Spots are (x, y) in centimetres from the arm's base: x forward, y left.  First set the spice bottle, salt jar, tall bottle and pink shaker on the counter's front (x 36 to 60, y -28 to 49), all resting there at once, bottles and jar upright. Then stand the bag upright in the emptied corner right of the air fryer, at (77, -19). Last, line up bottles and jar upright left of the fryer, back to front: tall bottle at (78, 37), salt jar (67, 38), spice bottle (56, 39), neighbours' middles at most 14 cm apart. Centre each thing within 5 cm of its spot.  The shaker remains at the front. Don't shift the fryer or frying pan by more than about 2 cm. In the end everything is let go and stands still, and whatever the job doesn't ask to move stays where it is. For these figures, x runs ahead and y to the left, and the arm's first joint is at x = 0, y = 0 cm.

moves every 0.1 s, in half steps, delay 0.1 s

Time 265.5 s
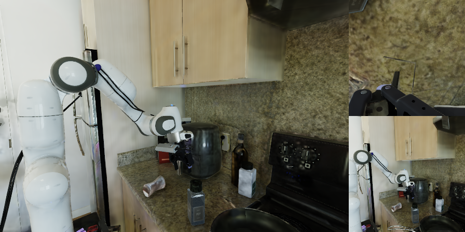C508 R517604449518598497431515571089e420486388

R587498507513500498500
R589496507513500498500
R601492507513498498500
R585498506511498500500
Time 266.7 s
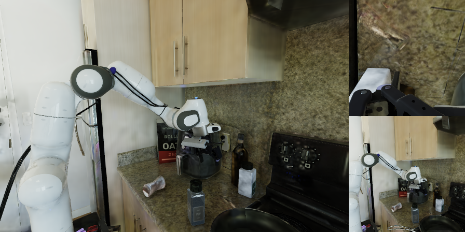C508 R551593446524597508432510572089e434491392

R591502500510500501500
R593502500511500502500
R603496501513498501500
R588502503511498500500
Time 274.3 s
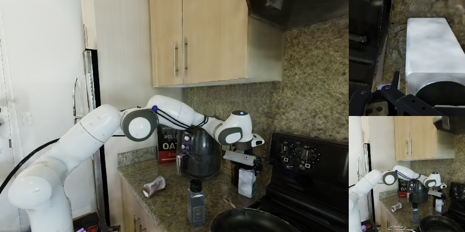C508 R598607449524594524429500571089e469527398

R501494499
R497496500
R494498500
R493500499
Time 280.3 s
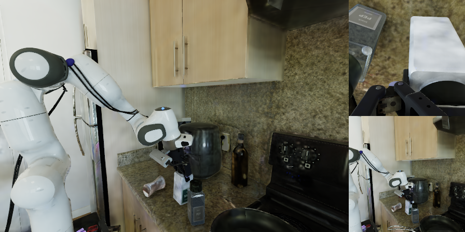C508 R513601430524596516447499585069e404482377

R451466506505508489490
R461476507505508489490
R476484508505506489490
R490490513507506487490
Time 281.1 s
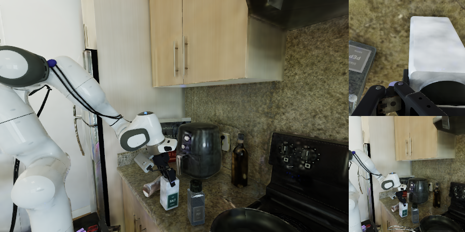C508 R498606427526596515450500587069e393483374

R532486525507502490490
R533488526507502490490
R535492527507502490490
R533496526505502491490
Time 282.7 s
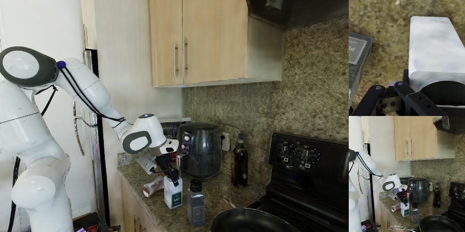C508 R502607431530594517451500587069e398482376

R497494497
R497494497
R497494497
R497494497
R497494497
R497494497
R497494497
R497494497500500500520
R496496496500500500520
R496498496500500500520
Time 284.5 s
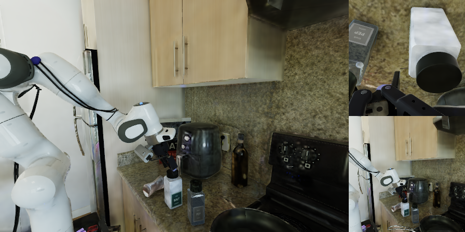C508 R501592430534592518451501587089e385484371

R572470554503500497500
R584484560501500499500
R595488557501500499500
R606490553503500497500
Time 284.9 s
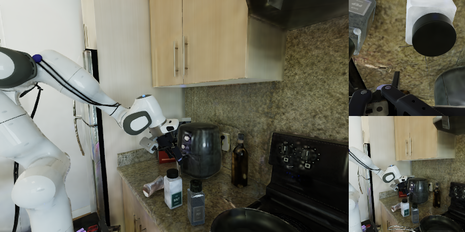C508 R508583437538590520451501587089e388483372

R613488549504502496500
R592496537
R593494533504502496500
R596490532503502494500
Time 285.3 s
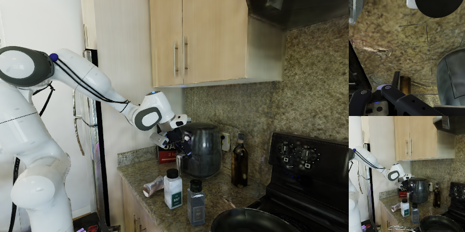C508 R519579442540589522452500588089e396482376

R606482534504502493500
R587490527503502494500
R593490530505500494500
R597490531504502493500
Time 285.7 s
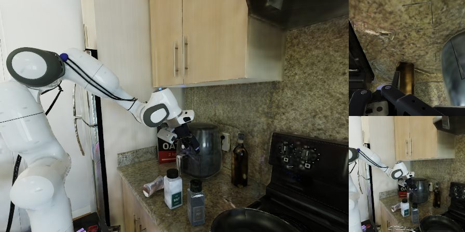C508 R529574445544587523453500588089e403482378

R607486535505502491500
R590494530503500494500
R594496531505500494500
R599494535505502491500
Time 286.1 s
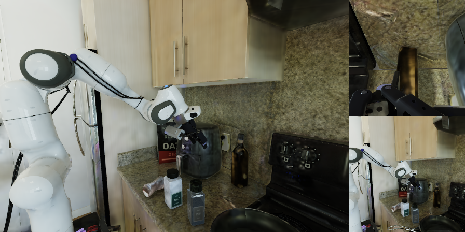C508 R539569449548584525453500588089e409483381

R610490538507502490500
R591498531504502493500
R596500532504500493500
R602496535505500491500
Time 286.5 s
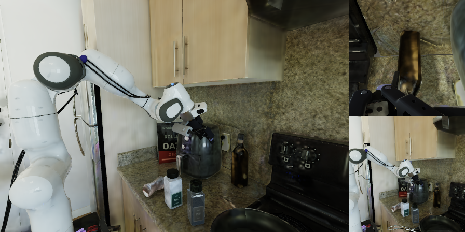C508 R549564452552581526454500589089e416484383

R613490538507502490500
R596500530505502491500
R599500530505502491500
R604498532507502490500
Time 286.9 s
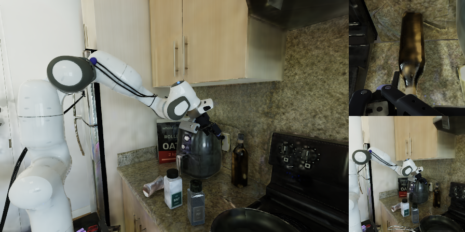C508 R559560456556578528454500589089e422486385

R609494533507502487500
R597500528507502490500
R588506526505500491500
R580510523504500493500
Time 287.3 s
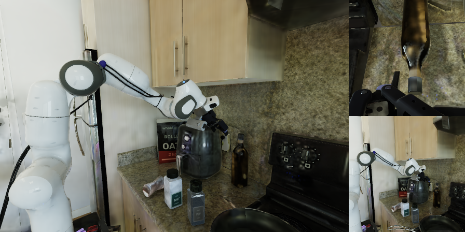C508 R568555460560574530455500589089e429488387

R576510522504500493500
R570512519504500493500
R563514515503500494500
R557518512
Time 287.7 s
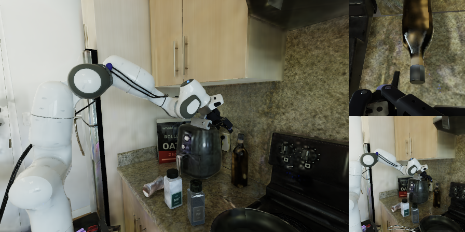C508 R575553462562572531455499589089e433490389

R553518511501500496500
R550520511
R550520511501500496500
R548522510
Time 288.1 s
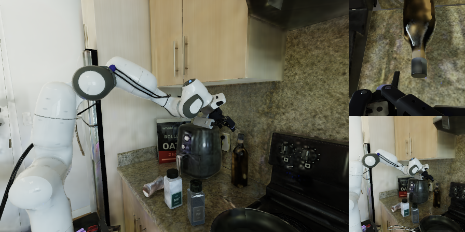C508 R578551463563570532455500589089e436492390

R544524509
R537526507
R533528506
R531528505
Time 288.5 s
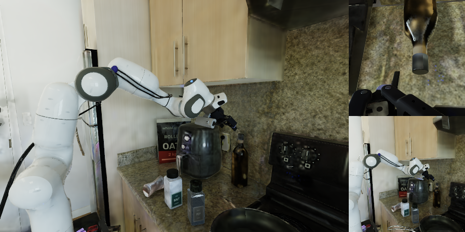C508 R580551464564570532455500589089e437493390

R530528503
R530528503
R527526503
R520520505
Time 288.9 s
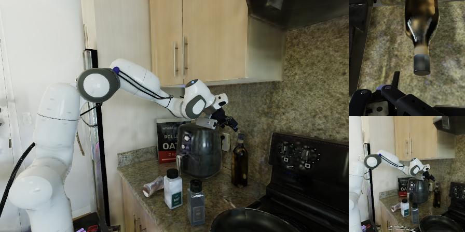C508 R582552464564570532456500590089e439494391

R511510505
R503500503
R497494500
R493492499
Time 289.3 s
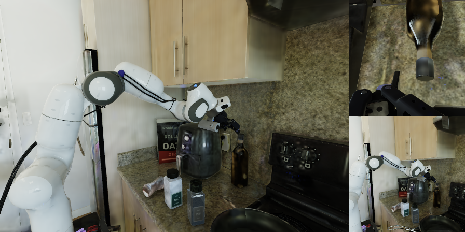C508 R584555465564569532456500590089e442495392

R493496499
R491500497
R491500497
R491500497
R491500497
R493500496
R493500496
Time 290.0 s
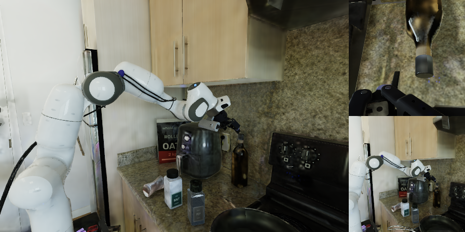C508 R585554465565569532455500590089e441495392

R494502495
R494504495
R494504495
R496504496
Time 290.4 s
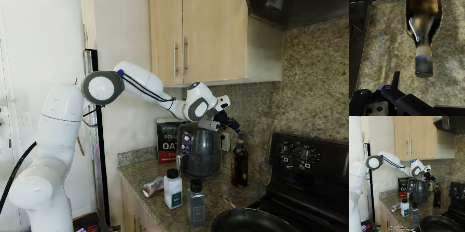C508 R584554465565569532455500589089e441495392

R497502500
R500500500
hold
hold
R519522507500502500478
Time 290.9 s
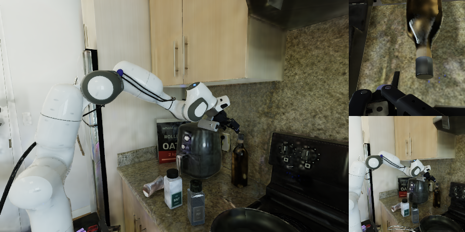C508 R584554465564569532455500589089e441495392

R539544514499502501478
R544550517499502501481
R559560525500502500491
R567558530
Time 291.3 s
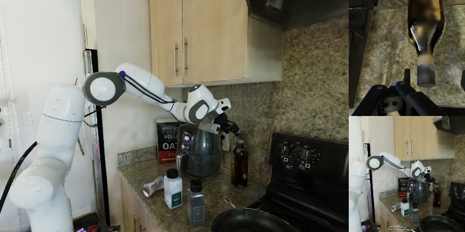C508 R585559464563571531455501590066e443497393

R569552532504502496500
R565540531505502494500
R560532529505502494500
R556524528504502493500
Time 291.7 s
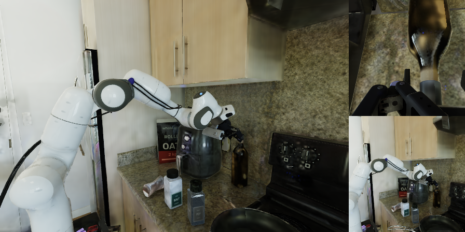C508 R590567466562572531455500589066e449501395

R553518525504502493500
R549514524504502493500
R545514523505502494500
R543514521505502494500
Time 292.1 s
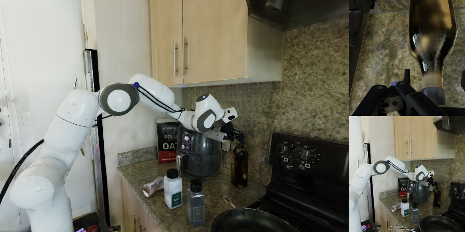C508 R593570468563572531455501589066e452505397

R542514520505502494500
R540514521505502494500
R536510520505502494500
R533506517504502493500
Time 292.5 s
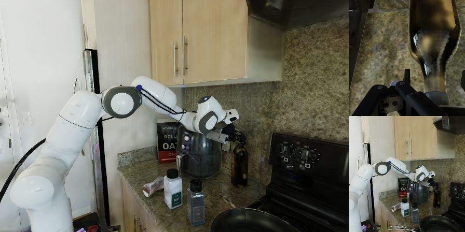C508 R596572469563572531455500589066e454507397

R529502516504502493500
R527500515504502493500
R526500513505502494500
R527502512505502494500
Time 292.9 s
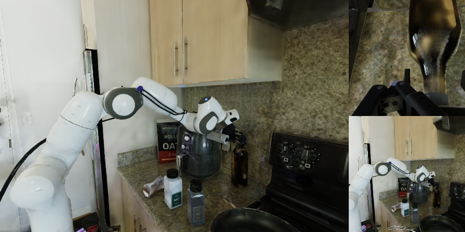C508 R596572470563571531455501589066e455508398

R523504511504502496500
R517504508
R510502504
R504498501
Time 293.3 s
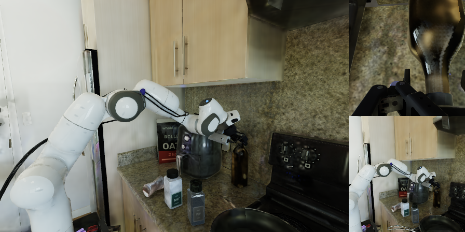C508 R599573471565569532456500590066e457510399

R500496500
R496496499
R494498497
R494500497
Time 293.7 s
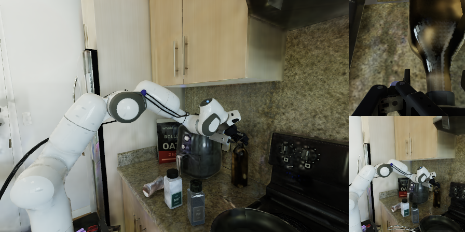C508 R600572471565569532456500590066e457511399

R494500497
R494500497
R494500497
R494500497
R494500497
R494500497
R494500497
R494500497
R494500497
R494500497
R494500497
R496502496
R497502497
R499502499500500500460
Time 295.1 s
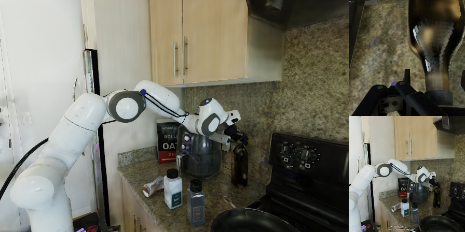C508 R600572471565569532456500590066e457510399

R499502499500500500460
R500502500500500500460
R500502500500500500460
R501500501500500500460
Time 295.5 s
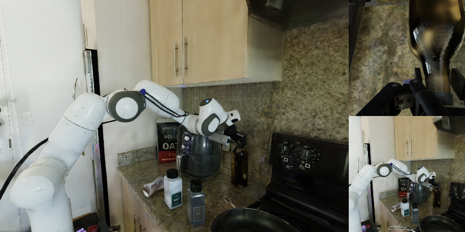C508 R599573471565569532456500590038e457510399

R501498501500500500466
R501498501500500500466
R501498501500500500466
hold
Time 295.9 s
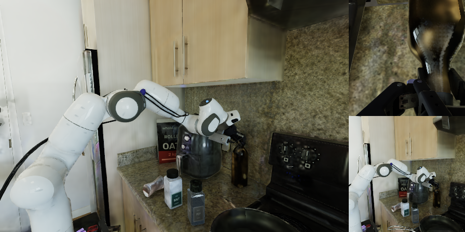C508 R599573471565569532456500590034e457510399

hold
R501488501
R501480501
R499458499
R496438499
R480410492
R467384488
R473390491504500493490
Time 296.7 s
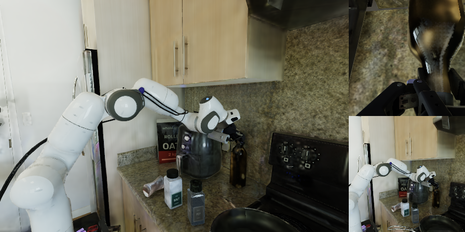C508 R597571470563572531456500590034e455508398

R479406494504500493490
R487430496504500493490
R496448499504500493490
R503456500504500493490
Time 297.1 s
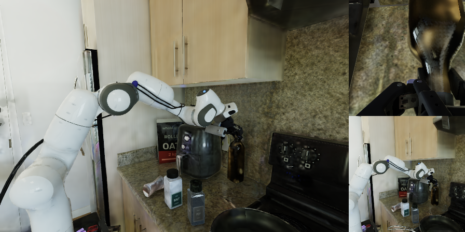C508 R594564469562572530456501590034e451504396

R507454501505500491490
R509452503505500491490
R507458504505500494490
R506472505505500494490
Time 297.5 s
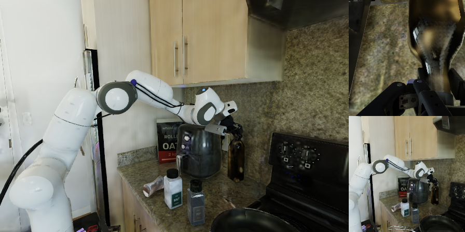C508 R593561468564571531456501590034e450503396

R506490505
R506502505
R504510504
R467488491
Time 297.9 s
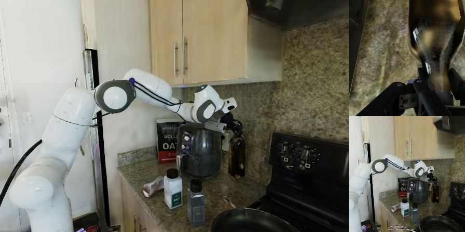C508 R594557469565569532456500590034e449502395

R430464478
R406450469
R388442461499498501490
R383444455
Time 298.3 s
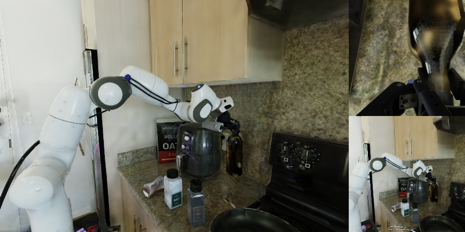C508 R588554468565568533456499590034e445498393

R403460461
R405468460496496502490
R407470462496496502490
R401468462496496502490
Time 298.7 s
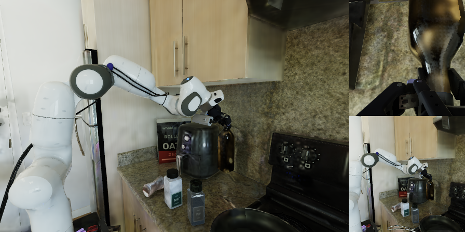C508 R575546464565568534455499589034e432490389

R417470466
R413464467497496500490
R409462469
R403458469496496502490
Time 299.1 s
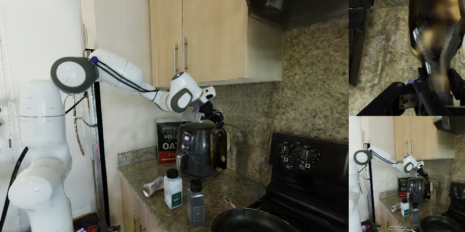C508 R564542461564568535454499589034e422486385

R417464471
R413460473496494502490
R410458476497494503490
R403454477497492503490
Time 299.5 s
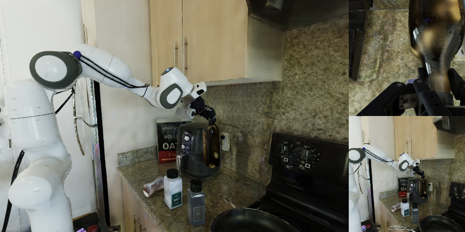C508 R554536459565568536452499588034e411483382

R416462481496494504490
R412458486496494504490
R409458489497492503490
R404454492497490503490
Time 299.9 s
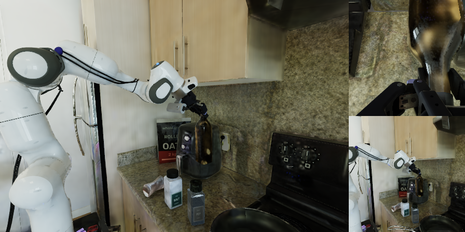C508 R543531458563568537450500586034e400482378

R419460493497492503490
R416460495497490503490
R412462500497490503490
R405460504497488503490
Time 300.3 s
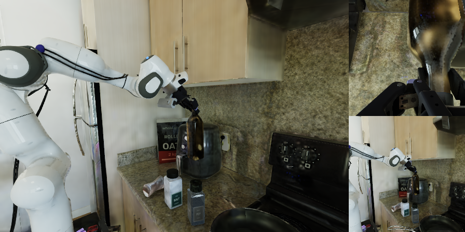C508 R532525459562568539446500584034e391483374

R421466502499490504490
R415470508499488504490
R414474513497486503490
R407478520499482501490
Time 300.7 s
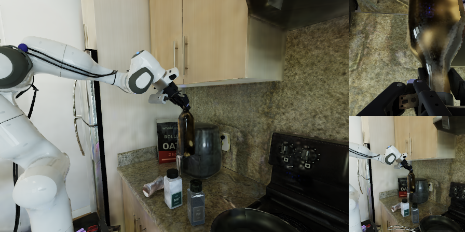C508 R520520461560568542442500582034e383484370

R421482517499486501490
R420488521500484503490
R417492524497482503490
R412496532497480503490
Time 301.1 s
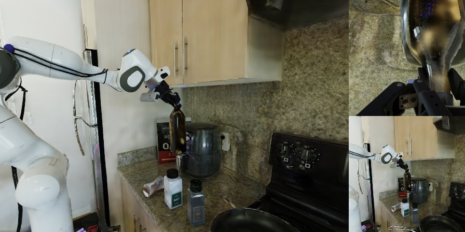C508 R509519465557568546436501577034e377486366

R426494526499484504490
R426500529500484503490
R425504533500482503490
R419510539499480501490
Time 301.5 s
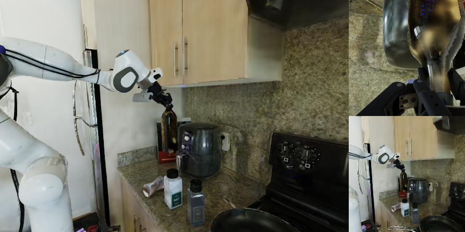C508 R498520471552568551430501572034e374487362

R433506533499484501490
R435510535499482501490
R436512539500482500490
R431518545501480501490
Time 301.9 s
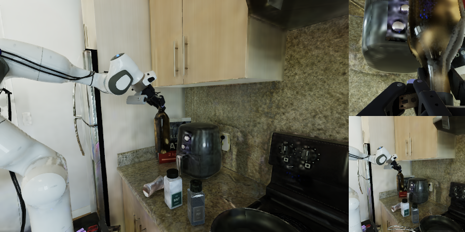C508 R487523477548569554424501565034e373488360

R445512538503484500490
R445514541503484500490
R445516544503484497490
R439520550503482497490
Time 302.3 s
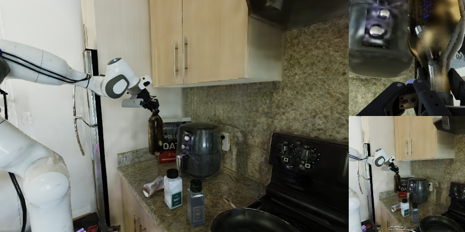C508 R477528484542570557419501559034e373489358

R450514544503484500490
R450518547503484500490
R451520552503482500490
R447526560503482500490
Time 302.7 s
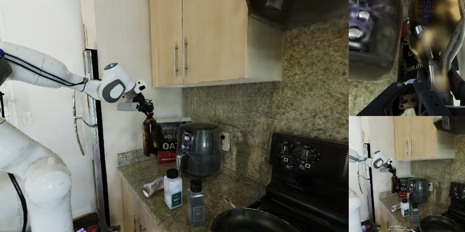C508 R468532490538570560415501552034e374489357

R456520552503484500490
R455522557503484500490
R452524559503484500490
R447526565503482500490
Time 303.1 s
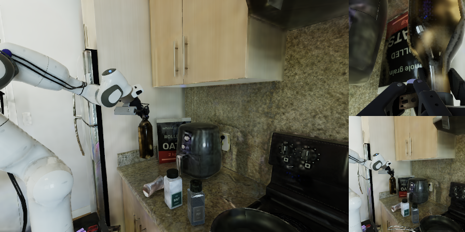C508 R460538497533570563411501546034e377488357

R456520555503484500490
R454522558503484500490
R452522559503484500490
R445526567503482500490
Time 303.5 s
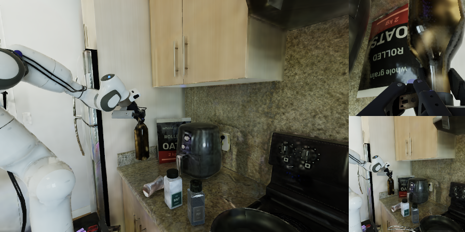C508 R452543504528570565408501539034e380486360

R454520558504486501490
R452522559504486501490
R452524562503486500490
R445528567503484500490
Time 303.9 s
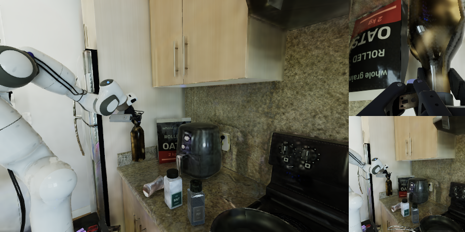C508 R444549511524570567405501532034e384485364

R455520559501486501490
R455524562503486503490
R454526566503486503490
R448532572504484501490
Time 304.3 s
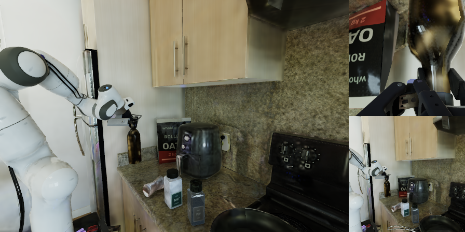C508 R436555517520570568403501526034e387484369

R458524565504486501490
R466530556504488501490
R477532550504492501490
R483532544503494500490
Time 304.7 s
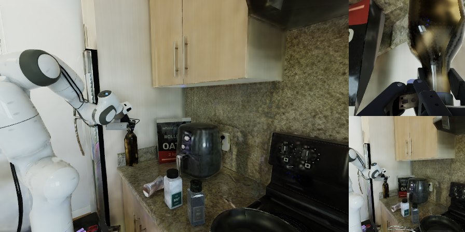C508 R429563523515570570402501521034e391483375

R484530540501494501490
R490518531
R497510527
R501504525
